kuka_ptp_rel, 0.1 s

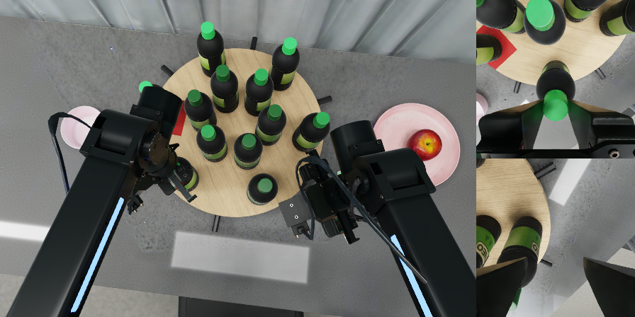R joints 11 112 92 -73 -15 -100, 341 -139 233, -11 25 -96, -93 -36 1, 58. L joints -16 125 113 -79 0 -145, 407 137 238, 0 0 -100, -78 -63 0, 29. Camera 314 1 853, 18 1 -98, 0 -100 -1

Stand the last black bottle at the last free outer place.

R: GRIP(58.3)
L: PTP_REL {A1 0.02, A2 -0.13, A3 -0.94, A4 0.93, A5 0.00, A6 -0.28}
L: GRIP(0.0)
